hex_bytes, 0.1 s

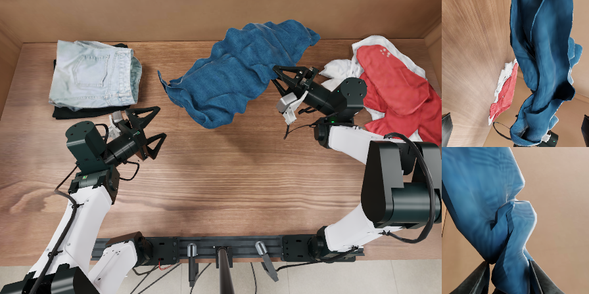R 144 543 383, -84 -6 54, 12 -99 8, 27. L -163 591 260, 66 29 70, 1 -93 37, 95. Camera 790, 0 95 31, 100 0 0

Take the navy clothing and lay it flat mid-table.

7FB7F6803800800800FFF805805803808807810000
